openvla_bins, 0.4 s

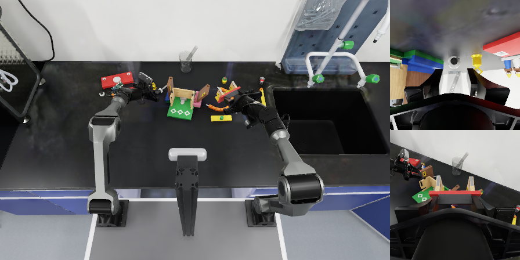R 154 -133 958, -41 -44 80, 87 -46 20, 58. L -211 -206 1258, 48 -24 84, -79 -54 30, 39. Camera 1038, 2 -50 -87

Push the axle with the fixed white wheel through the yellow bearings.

127 131 128 124 123 133 50 128 128 128 128 128 128 118
